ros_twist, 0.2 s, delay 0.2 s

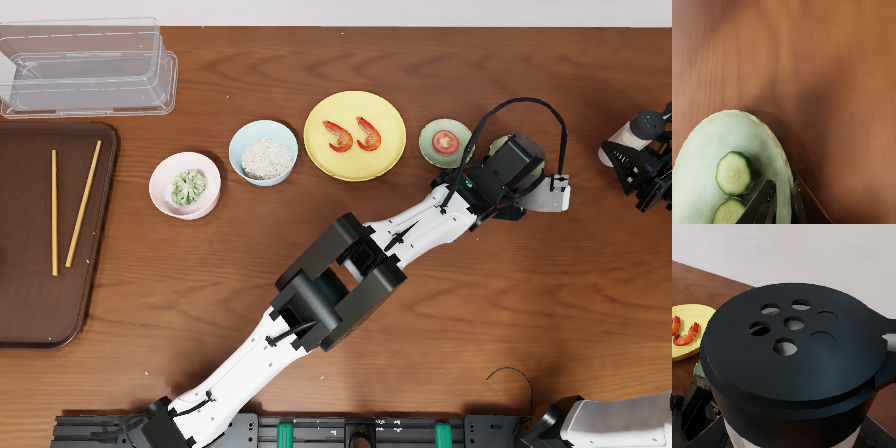R 398 -359 196, 79 55 -25, 57 -82 -2, 37. L 412 -282 24, 42 -63 -65, -85 -1 -53, 7. Camera 61 35 790, 34 0 -94, 1 -100 0

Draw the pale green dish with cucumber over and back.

right_twist: {linear: {x: 0.000, y: 0.000, z: 0.000}, angular: {x: 0.00, y: 0.00, z: 0.00}}
right_gripper: {position: 0.000}
left_twist: {linear: {x: -0.154, y: -0.004, z: 0.002}, angular: {x: 0.00, y: 0.00, z: 0.00}}
left_gripper: {position: 0.004}
